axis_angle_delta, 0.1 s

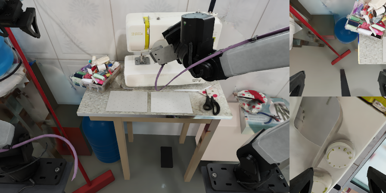R 369 -118 253, 98 12 -14, 6 54 84, 65. L 279 344 297, 45 0 -90, 0 -100 0, 90. Camera -189 -28 504, 73 2 -69, 3 -100 1

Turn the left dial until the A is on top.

right position: -0.1 0.3 0.2; rotation: 0.84 0.02 -0.55 1.8; gripper: 6.6
